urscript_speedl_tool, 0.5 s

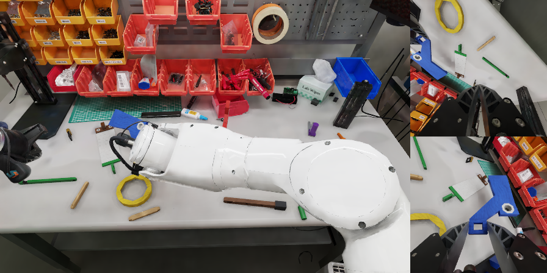R -191 580 472, -38 70 60, 36 -49 79, 34. L -411 468 363, -10 87 48, -77 24 -60, 0. Camera 672, 0 74 67, 100 0 0

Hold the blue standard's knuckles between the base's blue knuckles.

speedl(in_tool([0.019, 0.020, -0.042, 0.02, -0.01, -0.72]), a=5) # right
rq_move(255) # right
speedl(in_tool([0.000, 0.000, 0.000, 0.00, 0.00, 0.00]), a=5) # left
rq_move(255) # left
